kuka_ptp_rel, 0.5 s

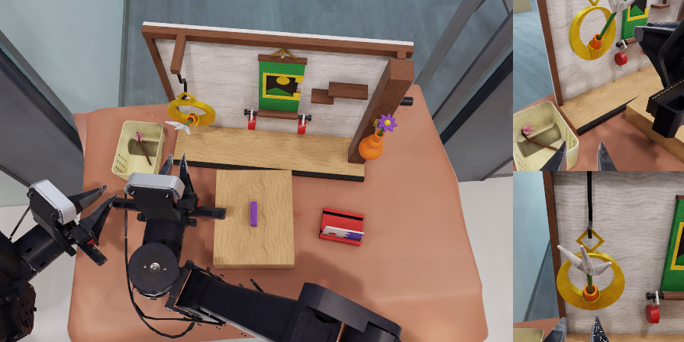R joints 65 138 88 61 73 -10, 387 117 198, 99 -14 1, -14 -99 1, 18. L joints 14 91 20 56 54 15, 349 241 156, 72 -66 -21, -67 -74 0, 18. Camera 126 -3 813, 37 0 -93, -3 -100 -1

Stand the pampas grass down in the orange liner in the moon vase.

END
